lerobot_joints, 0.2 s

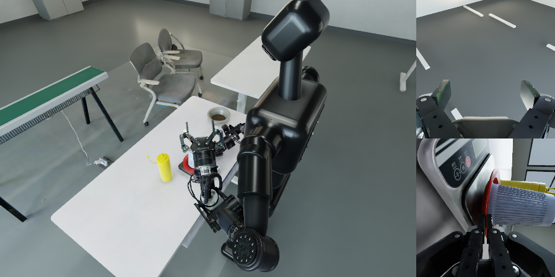R joints 27 -12 7 56 -48 6 28, 328 -6 63, 45 82 -35, 17 31 94, 5. L joints 41 51 -88 -129 -64 -45 30, 237 180 495, 59 -66 47, 75 66 -1, 87. Camera -117 664 1010, 39 -59 -71, -83 -55 0
{"right_j1.pos": 27.2, "right_j2.pos": -12.0, "right_j3.pos": 6.7, "right_j4.pos": 55.6, "right_j5.pos": -48.3, "right_j6.pos": 5.6, "right_j7.pos": 28.3, "right_grip.pos": 6, "left_j1.pos": 41.1, "left_j2.pos": 51.1, "left_j3.pos": -88.2, "left_j4.pos": -128.8, "left_j5.pos": -64.4, "left_j6.pos": -44.5, "left_j7.pos": 30.4, "left_grip.pos": 100}

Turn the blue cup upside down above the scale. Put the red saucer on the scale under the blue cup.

{"right_j1.pos": 27.2, "right_j2.pos": -11.7, "right_j3.pos": 6.3, "right_j4.pos": 55.1, "right_j5.pos": -48.4, "right_j6.pos": 6.0, "right_j7.pos": 28.0, "right_grip.pos": 0, "left_j1.pos": 41.1, "left_j2.pos": 50.8, "left_j3.pos": -88.4, "left_j4.pos": -128.8, "left_j5.pos": -64.5, "left_j6.pos": -44.2, "left_j7.pos": 30.6, "left_grip.pos": 100}
